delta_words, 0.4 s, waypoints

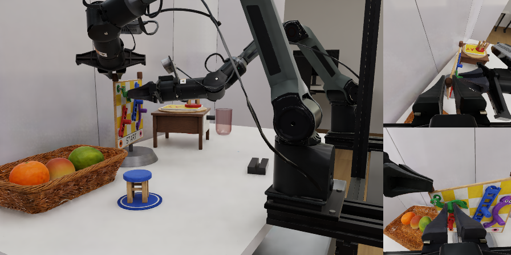R -158 82 962, -99 9 8, 9 20 98, 12. L -199 26 926, -8 49 87, 100 0 9, 16. Camera 282, 0 18 98, 100 0 0

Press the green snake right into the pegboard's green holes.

R left 2 up 2 near 2 tipnear 1 cw 3 tipright 2 close 12 L right 0 close 16
